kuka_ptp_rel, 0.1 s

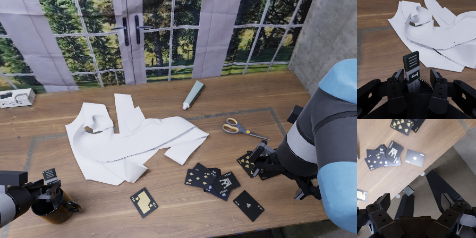R joints -205 -116 116 -88 -89 18, 327 -247 304, -1 2 -100, -68 -73 -1, 85. L joints -181 -86 143 -188 -100 7, 480 333 147, 64 -19 -74, -22 -97 5, 45. Camera 163 -4 775, 62 -10 -78, -15 -99 0

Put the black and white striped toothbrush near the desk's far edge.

L: PTP_REL {A1 -0.03, A2 0.03, A3 0.06, A4 -0.09, A5 0.04, A6 -0.04}
L: GRIP(4.8)
